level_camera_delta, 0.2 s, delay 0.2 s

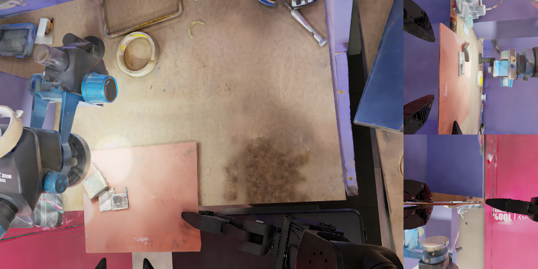R -275 698 -96, -98 -2 20, 1 -100 -1, 2. L -417 704 -182, -7 15 99, 100 0 7, 92. Camera 701, -33 94 8, 94 33 0

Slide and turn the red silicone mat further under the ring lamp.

R500503500500500499498 L498500502500500500500
